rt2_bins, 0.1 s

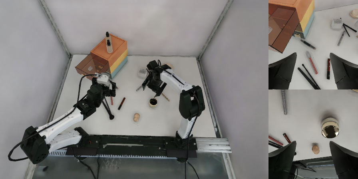R 316 -118 116, 17 6 -98, -51 -85 -14, 83. L 302 152 217, 94 -23 -26, -24 -97 -2, 85. Camera -196 -7 989, 52 0 -86, 2 -100 1

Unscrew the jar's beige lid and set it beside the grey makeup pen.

0 127 127 124 127 130 126 8 128 128 128 128 128 128 0
